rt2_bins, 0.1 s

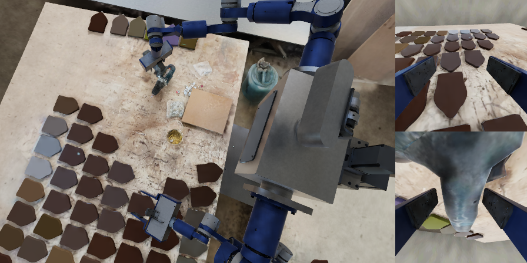R 612 -251 55, 28 -17 -94, 50 87 -1, 73. L 390 393 117, 92 -1 -38, -1 -100 0, 86. Camera 210 184 1001, 7 -19 -98, -93 -37 0

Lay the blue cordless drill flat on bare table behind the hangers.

0 128 128 127 128 128 128 159 128 128 128 128 128 128 0
